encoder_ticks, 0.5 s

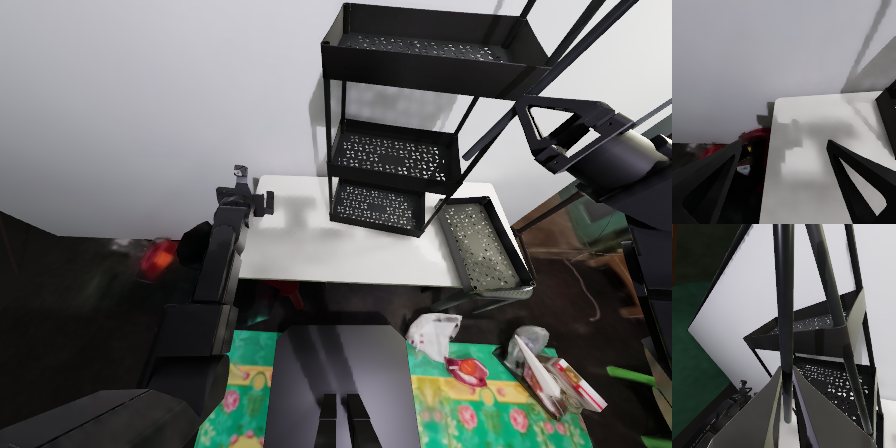R joints -1 43 -1 -137 -73 -18 27, 488 -223 522, 88 48 4, 46 -79 -41, 11. L joints 7 -10 -1 86 0 1 -34, 615 278 176, 85 10 -52, 2 -99 -16, 99. Torso joints 21. Base. Camera 218 26 685, 50 0 -87, 0 -100 0
2037,2541,2035,484,1222,1839,2354,11,2123,1940,2040,3021,2052,2056,1661,99,21,0,0,2048

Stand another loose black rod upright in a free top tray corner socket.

1684,2343,2269,509,1372,1646,2419,0,2123,1940,2040,3021,2052,2056,1661,99,21,0,0,2048
